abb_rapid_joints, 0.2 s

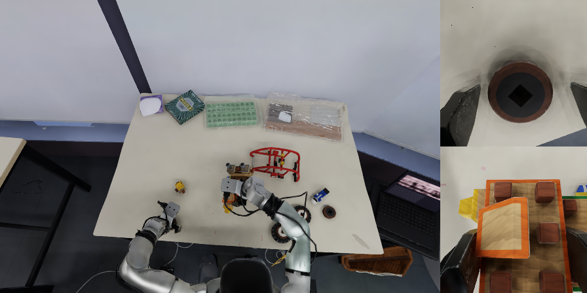R joints -105 -27 80 30 51 55 54, 335 15 126, 6 34 -94, 99 -16 0, 63. L joints 70 127 40 -1 -96 29 -13, 236 276 18, 24 -12 -97, -41 -91 1, 77. Camera 71 60 1021, 48 2 -88, 4 -100 0
T_ROB_R: MoveAbsJ [-105.2,-27.4,80.3,29.6,50.9,55.2,54.1], vmax, fine, tool0;
T_ROB_R: g_MoveTo 63.2;
T_ROB_L: MoveAbsJ [69.8,127.2,39.6,-0.6,-95.7,28.7,-13.5], vmax, fine, tool0;
T_ROB_L: g_MoveTo 77.3;

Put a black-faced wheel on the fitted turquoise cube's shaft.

T_ROB_R: g_MoveTo 49.7;
T_ROB_L: MoveAbsJ [69.7,126.5,39.5,-0.5,-95.3,28.7,-13.4], vmax, fine, tool0;
T_ROB_L: g_MoveTo 77.9;
